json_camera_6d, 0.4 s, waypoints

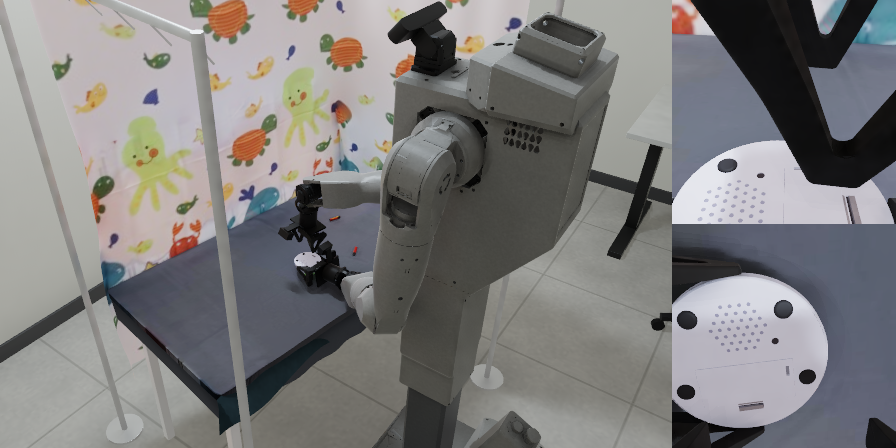R -94 66 2056, -6 79 61, -66 -49 57, 66. L -88 125 2063, -71 -30 64, 70 -43 58, 88. Base. Camera 1309, 0 -83 -56
{"right": {"position": [-0.094, 0.066, 2.056], "rotation": [-0.749, 0.369, -0.551, -0.660, -0.492, 0.568], "gripper": 0.066}, "left": {"position": [-0.088, 0.125, 2.063], "rotation": [-0.102, -0.855, -0.509, 0.697, -0.426, 0.576], "gripper": 0.088}, "base": [0.000, 0.000, 0.000]}

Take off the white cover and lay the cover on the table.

{"right": {"position": [-0.094, 0.074, 2.055], "rotation": [-0.690, 0.409, -0.596, -0.723, -0.393, 0.568], "gripper": 0.066}, "left": {"position": [-0.090, 0.127, 2.062], "rotation": [-0.098, -0.852, -0.514, 0.696, -0.428, 0.577], "gripper": 0.090}, "base": [0.000, 0.000, 0.000]}
